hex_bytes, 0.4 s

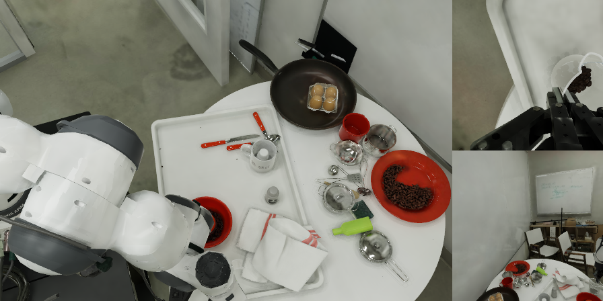R -28 1157 183, 0 100 8, 11 -8 99, 4. Camera 1252, 0 89 46, 100 0 0

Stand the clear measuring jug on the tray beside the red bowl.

80980382D7F47FC801FEB
